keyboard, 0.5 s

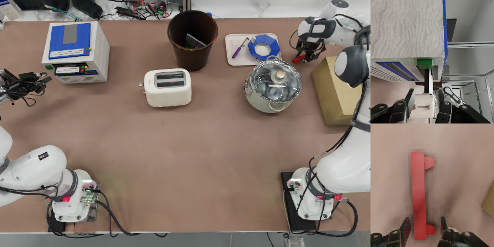R 642 1035 775, 0 100 -3, 44 -3 -90, 46. L -665 897 575, 85 4 53, 3 -100 2, 35. Camera 1061, -1 94 35, 100 1 0

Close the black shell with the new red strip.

R> x1 L> x1
